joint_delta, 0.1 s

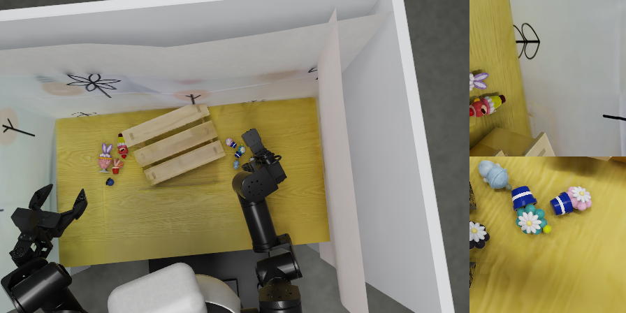R joints -11 -4 11 -99 73 78 86, 413 -236 23, 22 15 -96, 42 -90 -4, 48. L joints 19 9 30 -154 -13 74 -54, 375 340 236, 79 -21 -58, -24 -97 2, 92. Camera 273 -161 1349, 12 -1 -99, -10 -99 -1

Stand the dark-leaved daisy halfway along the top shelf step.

R499490510504454510463501
